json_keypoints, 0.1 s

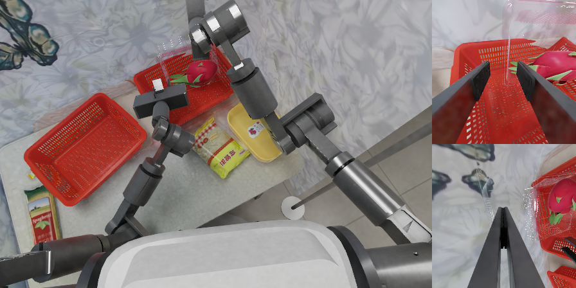R 722 0 348, 80 1 -60, -60 -2 -80, 0. L 637 136 133, 82 4 -58, 13 -99 11, 40. Camera 67 10 997, 35 -4 -93, -11 -99 0
{"right": {"points": [625.4, -1.7, 420.3, 727.5, 0.0, 356.5, 715.6, -0.3, 340.4]}, "left": {"points": [538.7, 130.5, 202.7, 640.5, 106.1, 136.8, 632.8, 165.0, 130.2]}}

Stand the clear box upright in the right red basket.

{"right": {"points": [625.4, -1.7, 420.4, 727.5, 0.1, 356.5, 715.5, -0.3, 340.5]}, "left": {"points": [561.8, 132.6, 191.7, 661.8, 107.8, 123.2, 653.9, 166.8, 116.6]}}
